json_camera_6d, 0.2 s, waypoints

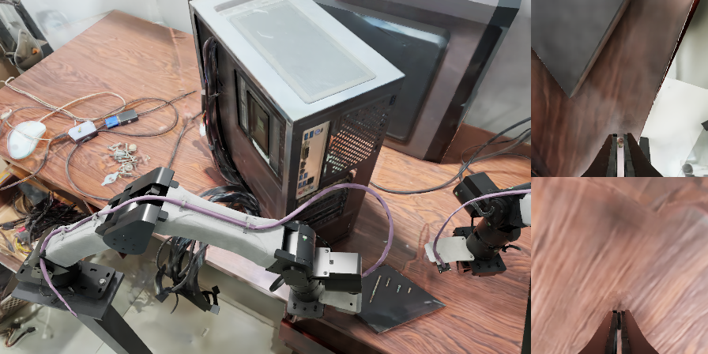R 426 197 854, 0 63 77, -9 -77 63, 2. L 97 251 807, 21 53 82, -18 85 -50, 4. Camera 827, 0 -61 -79
{"right": {"position": [0.426, 0.197, 0.854], "rotation": [-0.996, 0.068, -0.052, -0.086, -0.772, 0.630], "gripper": 0.002}, "left": {"position": [0.097, 0.251, 0.807], "rotation": [0.961, 0.044, -0.273, -0.181, 0.846, -0.501], "gripper": 0.004}}

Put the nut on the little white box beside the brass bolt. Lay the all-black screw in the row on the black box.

{"right": {"position": [0.357, 0.206, 0.803], "rotation": [-0.733, 0.538, -0.416, -0.680, -0.572, 0.458], "gripper": 0.000}, "left": {"position": [-0.038, 0.175, 0.816], "rotation": [0.884, 0.381, -0.271, -0.416, 0.905, -0.083], "gripper": 0.000}}
